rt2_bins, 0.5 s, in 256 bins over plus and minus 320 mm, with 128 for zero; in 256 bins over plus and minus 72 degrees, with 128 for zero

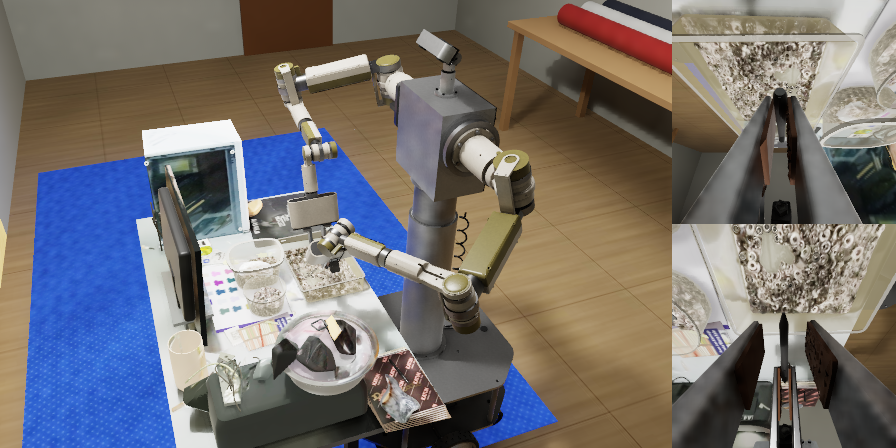R 389 -5 151, 0 33 -95, -100 0 0, 30. L 389 57 142, 0 -58 -82, 100 0 -1, 7. Camera 866 1474 1308, -28 -78 -56, -94 34 0

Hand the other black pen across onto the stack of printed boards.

0 130 89 140 116 128 127 164 113 172 117 128 129 135 255
